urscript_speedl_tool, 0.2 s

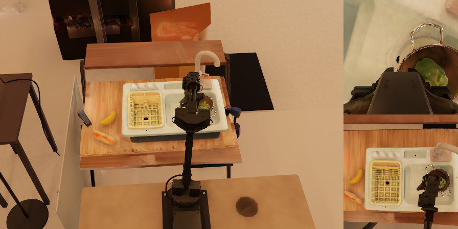R 75 1102 965, 0 100 0, 89 0 46, 21. Camera 1166, 0 76 64, 100 0 0

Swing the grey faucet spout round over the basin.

speedl(in_tool([0.001, 0.000, -0.061, -0.01, 0.02, 0.00]), a=5)
rq_move(153)
